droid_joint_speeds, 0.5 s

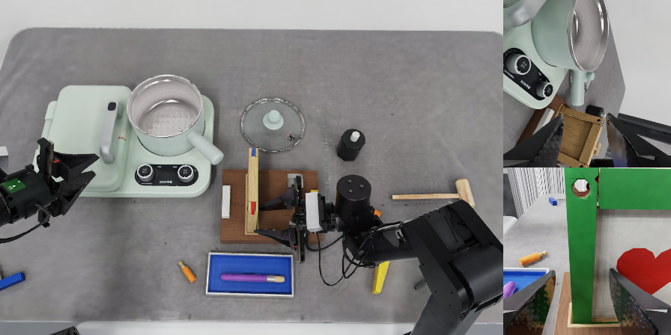R joints 22 106 31 58 -68 -19, 263 -23 85, -1 99 -16, 100 1 0, 43. L joints 20 60 56 -42 51 -51, 298 267 242, 67 -55 -50, 39 -31 87, 32. Camera 8 12 849, 44 -2 -90, 1 -100 3

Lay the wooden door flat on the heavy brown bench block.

[0.00, 0.00, -0.01, 0.03, 0.01, 0.01, 1.00, 0.00, 0.00, 0.00, 0.00, 0.00, 0.00, 0.63]
